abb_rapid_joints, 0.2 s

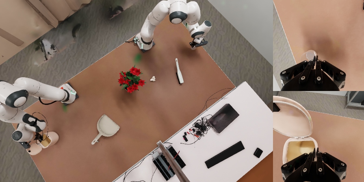R joints -43 -6 -23 -160 -24 168 34, 205 -917 116, 6 -26 -96, -97 -23 0, 9. L joints 29 18 19 -135 -24 152 89, 338 918 54, 11 -4 -99, -33 -95 1, 6. Camera 542 -7 1472, -11 8 -99, 58 81 0
T_ROB_R: MoveAbsJ [-42.9,-5.6,-22.5,-159.9,-23.5,168.1,33.8], vmax, fine, tool0;
T_ROB_R: g_MoveTo 8.9;
T_ROB_L: MoveAbsJ [29.4,17.8,18.6,-134.7,-24.3,152.0,88.9], vmax, fine, tool0;
T_ROB_L: g_MoveTo 6.1;

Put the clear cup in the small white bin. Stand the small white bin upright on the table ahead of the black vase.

T_ROB_R: MoveAbsJ [-42.8,-6.4,-22.5,-159.7,-23.2,167.1,33.5], vmax, fine, tool0;
T_ROB_R: g_MoveTo 0.0;
T_ROB_L: MoveAbsJ [29.2,17.2,18.9,-134.8,-23.8,151.6,88.5], vmax, fine, tool0;
T_ROB_L: g_MoveTo 0.0;
